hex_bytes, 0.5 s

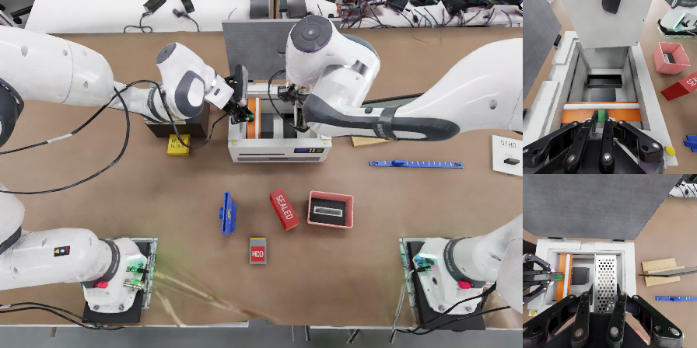R 105 685 463, 8 96 26, 100 -8 0, 41. L -61 806 483, 53 85 0, -1 0 -100, 14. Camera 938, -2 95 32, 100 2 0

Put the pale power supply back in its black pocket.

7497A0AD1800800800FC0800800800800800800FFD
